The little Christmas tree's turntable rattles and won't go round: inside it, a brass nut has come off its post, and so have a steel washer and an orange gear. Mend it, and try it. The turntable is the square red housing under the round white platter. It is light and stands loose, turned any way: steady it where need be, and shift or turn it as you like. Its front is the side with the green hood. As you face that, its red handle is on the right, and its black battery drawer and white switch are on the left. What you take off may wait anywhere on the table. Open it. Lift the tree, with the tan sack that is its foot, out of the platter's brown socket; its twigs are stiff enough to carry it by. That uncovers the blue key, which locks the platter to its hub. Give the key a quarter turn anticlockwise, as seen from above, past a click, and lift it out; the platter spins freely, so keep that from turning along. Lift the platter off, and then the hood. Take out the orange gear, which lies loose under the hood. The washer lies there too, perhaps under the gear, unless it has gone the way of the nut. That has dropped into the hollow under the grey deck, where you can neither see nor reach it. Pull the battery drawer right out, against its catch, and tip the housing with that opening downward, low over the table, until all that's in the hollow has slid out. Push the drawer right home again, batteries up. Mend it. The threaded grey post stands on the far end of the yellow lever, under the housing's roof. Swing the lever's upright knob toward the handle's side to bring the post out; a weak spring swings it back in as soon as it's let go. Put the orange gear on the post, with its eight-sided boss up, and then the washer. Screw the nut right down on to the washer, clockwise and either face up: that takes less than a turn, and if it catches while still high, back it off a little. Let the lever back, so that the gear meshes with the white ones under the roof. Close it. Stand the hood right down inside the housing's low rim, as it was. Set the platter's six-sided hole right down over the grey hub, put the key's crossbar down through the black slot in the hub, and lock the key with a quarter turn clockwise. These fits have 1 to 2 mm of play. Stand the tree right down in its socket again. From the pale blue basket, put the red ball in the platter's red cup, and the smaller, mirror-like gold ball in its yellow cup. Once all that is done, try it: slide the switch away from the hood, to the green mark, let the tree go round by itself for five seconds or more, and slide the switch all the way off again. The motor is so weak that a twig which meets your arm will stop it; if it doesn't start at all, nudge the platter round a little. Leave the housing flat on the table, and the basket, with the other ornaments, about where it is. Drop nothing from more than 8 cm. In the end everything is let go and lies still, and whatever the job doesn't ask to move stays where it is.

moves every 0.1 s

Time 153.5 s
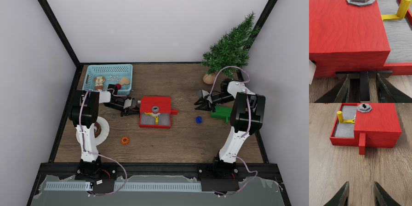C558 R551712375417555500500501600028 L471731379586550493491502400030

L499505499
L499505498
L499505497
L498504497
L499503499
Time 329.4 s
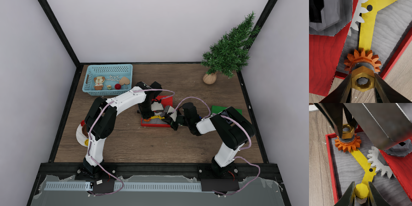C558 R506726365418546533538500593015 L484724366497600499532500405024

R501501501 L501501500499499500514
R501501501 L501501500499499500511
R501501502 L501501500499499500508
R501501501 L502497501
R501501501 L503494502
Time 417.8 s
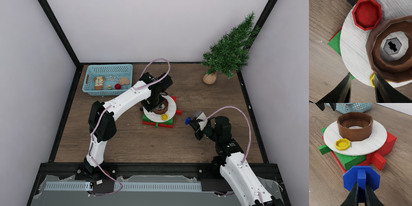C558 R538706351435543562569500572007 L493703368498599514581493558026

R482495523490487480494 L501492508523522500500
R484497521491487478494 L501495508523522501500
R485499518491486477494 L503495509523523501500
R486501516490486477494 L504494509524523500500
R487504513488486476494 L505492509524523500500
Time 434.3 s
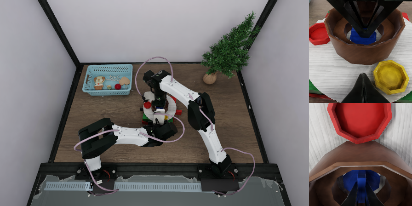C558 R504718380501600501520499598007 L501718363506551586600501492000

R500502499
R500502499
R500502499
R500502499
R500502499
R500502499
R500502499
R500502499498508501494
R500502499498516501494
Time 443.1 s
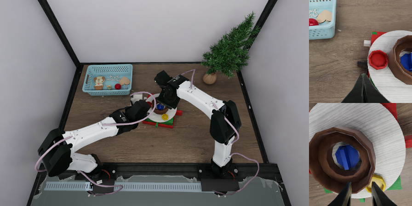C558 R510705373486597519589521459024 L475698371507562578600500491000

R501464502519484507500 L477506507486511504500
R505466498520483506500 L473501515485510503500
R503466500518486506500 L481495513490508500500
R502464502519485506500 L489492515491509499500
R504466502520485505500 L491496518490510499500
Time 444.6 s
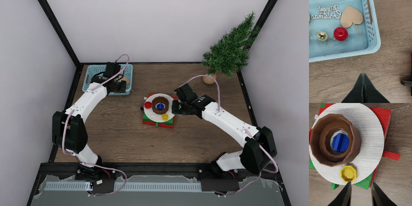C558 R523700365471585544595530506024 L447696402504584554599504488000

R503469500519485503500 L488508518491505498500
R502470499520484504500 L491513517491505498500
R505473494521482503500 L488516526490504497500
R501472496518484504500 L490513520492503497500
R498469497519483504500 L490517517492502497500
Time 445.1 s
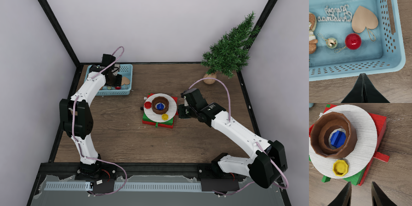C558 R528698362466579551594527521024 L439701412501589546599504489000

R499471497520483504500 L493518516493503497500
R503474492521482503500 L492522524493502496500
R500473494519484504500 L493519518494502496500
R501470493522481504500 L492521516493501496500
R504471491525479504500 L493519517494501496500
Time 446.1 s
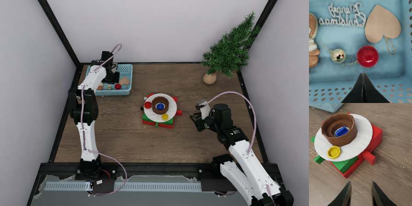C558 R543697353447557563582516554024 L433713424499593537600504492000

R492475488522478502500 L506496497499503496500
R491476488520480502500 L505496498500503496500
R491475489519482502500 L503495499500502497500
R495477489519484502500 L501496500
R495478488518485502500 L500495500
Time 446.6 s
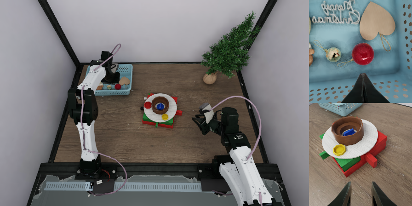C558 R545696351439549563575511565024 L434713423503593536599501489000

R495480488517485502500 L500496501
R494481487517485502500 L500497501
R494482487515486501500 L500497501
R491482488513487501500 L500497501
R490482490511488501500 L500498500
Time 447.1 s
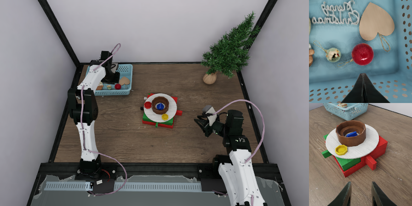C558 R546696349434542562571506570024 L434713423504593536599500489000

R490483492510490501500 L500498500
R491484493509492500500
R491484493508493500500
R492484494508493500500
R493485495507494500500
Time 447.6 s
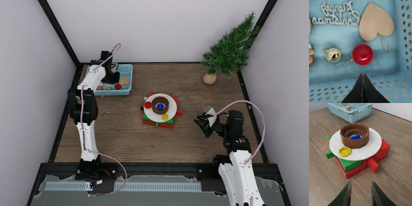C558 R545694348432540561568503573024 L434713423504593536599500489000

R495488497505495500500
R497490498504497500500
R498491500503499500500
R499494500
R500497501
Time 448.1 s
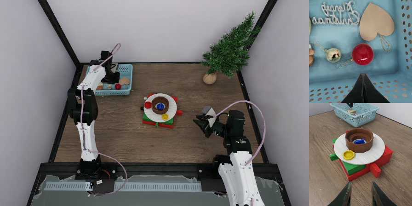C558 R544691347429537560565500576024 L434713423504593536599500489000

hold
R502500502
R502501502
R501501502
R501501501
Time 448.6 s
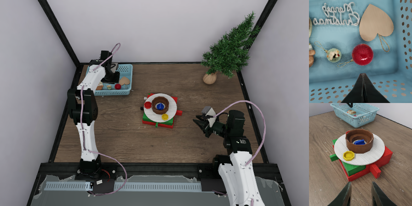C558 R544691347429537560565500576024 L434712423504593536599500489000

R501501502
R502501502
R501501502
R501501501
hold
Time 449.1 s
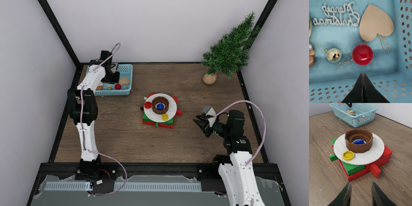C558 R544691347430537561565500576024 L434712423504593536599500489000

hold
hold
hold
L500511504495504501540
L501520508489507503540
L502529513484511505540
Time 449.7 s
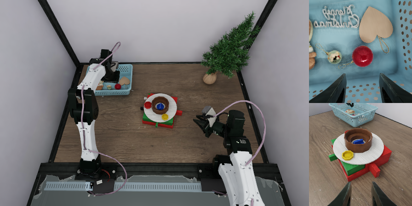C558 R544691347430537561566500575024 L435711426504593536599501486040

L502541513478514506520
L500550500476513506515
L499550489477512505506
L498538480481508504500
L499530482486506503500
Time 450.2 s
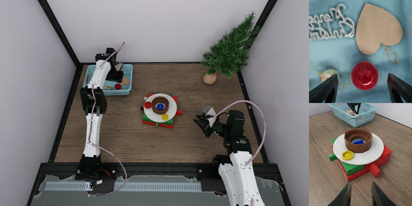C558 R544691347430537561566500575024 L435723431502598520597503475056

L499526487491504502500
L499526491493503501500
L498528492494502501500
L499524495496502501500
L500521498497502501500
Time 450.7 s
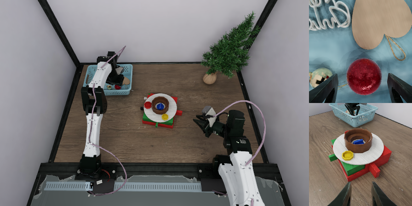C558 R544691347430537561566500575024 L435729428502599514597502474057

L500514499
L500512500
L500515499
L500516497498502501500
L499512497498502501500
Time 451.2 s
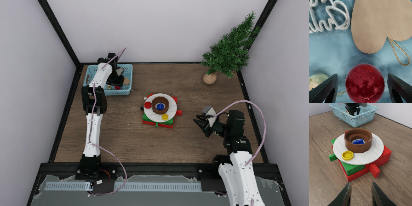C558 R544691347430537561566500575024 L435732429502599514597502474057

L499510497
L499504498
L499503498
L499504497
L499504497
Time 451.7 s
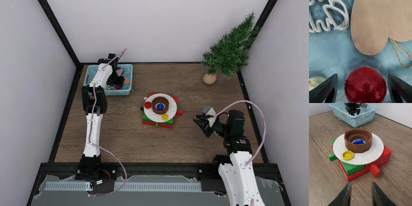C558 R544691347430537561566500575024 L435733429502599515596502473057

L499504497
L499503497
L499503497
L500503497
L499503497
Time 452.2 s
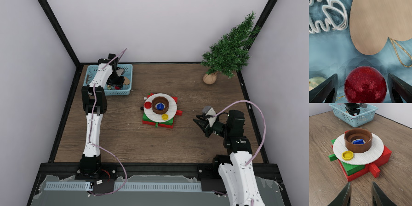C558 R544691347430537561566500575024 L435733429502599515596502472057

L499503497
L499503498
L499503498
L500503499
L500502500
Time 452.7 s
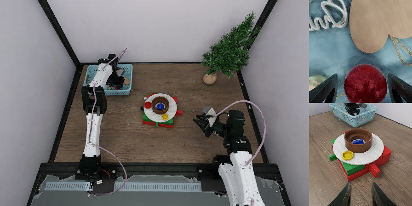C558 R544691347430537561566500575024 L435733428501599514596503472057

L500502500
L500502500
L500502501
L500502501
L500502501
L500502501
L500502501
hold
L500502501500500500495
L500501501500500500495
L500500501500500500494
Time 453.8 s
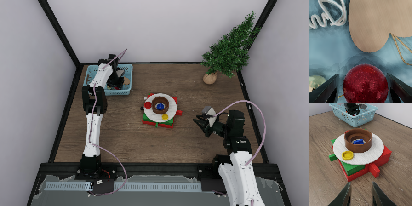C558 R544691347430537561566500575024 L435734428501599512596502472052

L500498502501500499494
L501497502501500499494
L501496502501500499494
L502496502501500500494
L501497501501500500494
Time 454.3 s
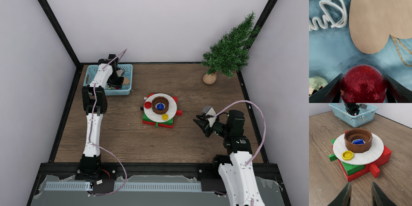C558 R544691347430537561566500575024 L435734428501599513596503472044

L501499500500500500494
L500500499499500500495
L500500499499500500495
L500501499500500500507
L500502498
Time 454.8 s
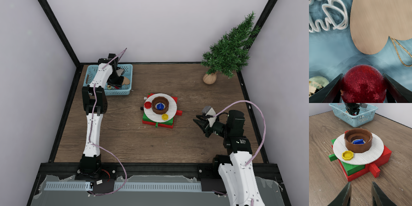C558 R544691347430537561566500575024 L435733429501599514596503472043

L500503498
L500501499
L500498501
L500498501
hold
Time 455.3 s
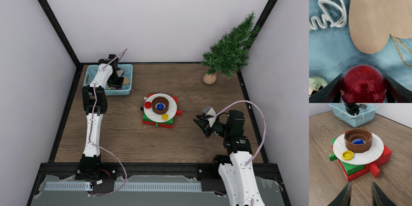C558 R544691347430537561566500575024 L435734428501599513596502472043

hold
hold
hold
hold
hold
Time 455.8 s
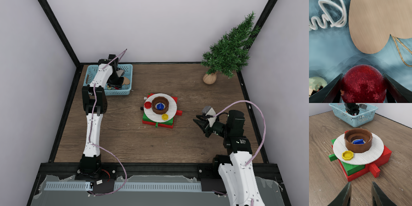C558 R544691347430537561566500575024 L435734428501599513596502472043

hold
L500485500
L500472500
L500452500504500499500
L500437501509500499500
L500438495512500498500
L501431495518500498500
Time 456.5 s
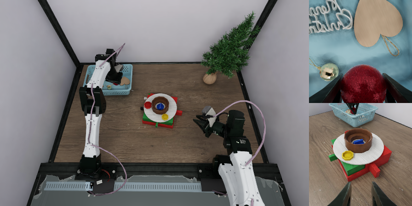C558 R544691347430537561566500575024 L435720427502598519596504472043

L505431496521503498500
L511434503524505498500
L519447501521511500500
L526460494516516502500
L534468487512520504500
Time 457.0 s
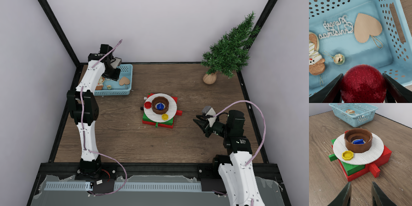C558 R544691347430537561566500575024 L438701422505592538594509466043

L537470483510523504500
L531473486509520504500
L530478484508521504500
L531484482506522505500
L527489484504519504500
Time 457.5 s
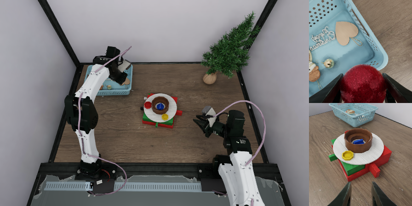C558 R544691347430537561566500575024 L450695413510591541582516445043

L531491482504521505500
L532492480503522505500
L527494482503519504500
L531493480503520504500
L532494478502521504500
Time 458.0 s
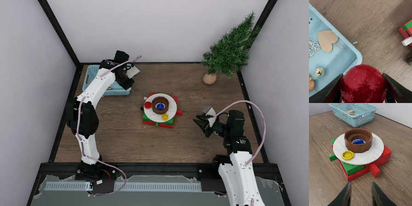C558 R544691347430537561566500575024 L461695404513591539566521428043

L528494482502519503500
L531494479502521504500
L532495476501522504500
L527496478501519504500
L530496475500520504500
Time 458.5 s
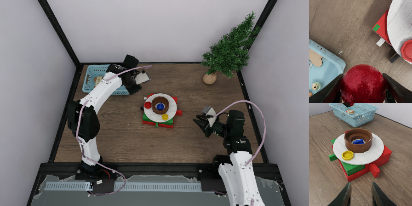C558 R544691347430537561566500575024 L472695396517592536546525415043

L530498472500521505500
L529503472496521506500
L528507472493521506500
L521515477487518506500
L517521484483515506500
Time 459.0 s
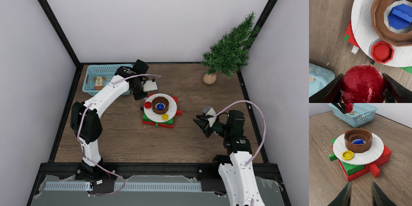C558 R544691347430537561566500575024 L482697387519594527523523405043

L516531488479513507500
L513537487477511507500
L509530485480509505500
L507524486485507503500
L505518489490505501500
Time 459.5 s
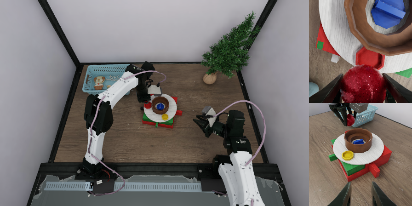C558 R544691347430537561566500575024 L484708385512599507514505401043

L506515493494504499500
L506517495494503499500
L506519495495503499500
L506520496495502499500
L506521496495502500500
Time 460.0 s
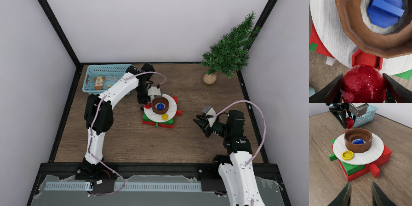C558 R544691347430537561566500575024 L484711384513599505513504401043

L506519497496502499500
L506520497496502499500
L505518497496502499500
L506514497496502499500
L506510498496502499500
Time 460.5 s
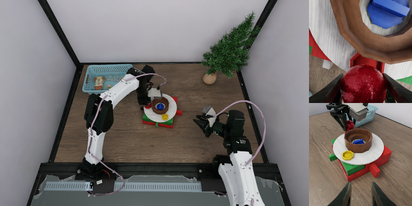C558 R544691347430537561566500575024 L484714384513599505513504401043

L506510497496502499500
L505510497496502499500
L505510496496502499500
L505509497496502500500
L504506498497501500500
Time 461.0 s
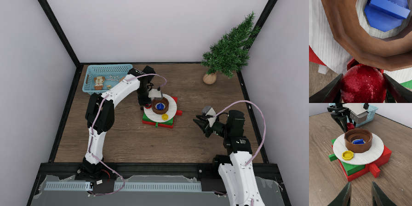C558 R544691347430537561566500575024 L485716383513599502512501401043

L502502499
L501496500
L500496501
L500496501
L500497501
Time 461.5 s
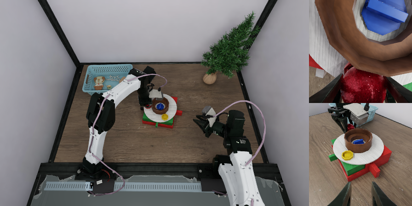C558 R544691347430537561566500575024 L486716383514599501511500401043

hold
hold
hold
hold
hold
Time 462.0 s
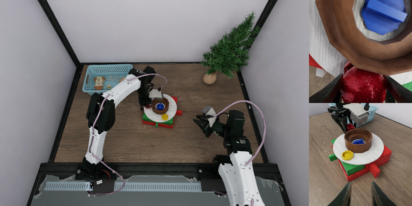C558 R544691347430537561566500575024 L486716383513599501511500401043

L499500501500500500515
L499500500500500500515
L499500500500500500511
hold
hold
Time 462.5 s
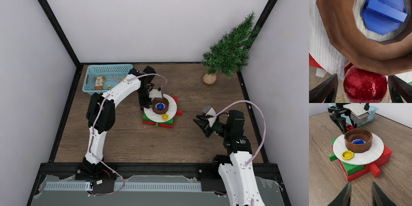C558 R544691347430537561566500575024 L486716383514599501511500401057

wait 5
L500487500
L500475500
L500465500506500498500
L500463500511499497500
L497472497516499496500
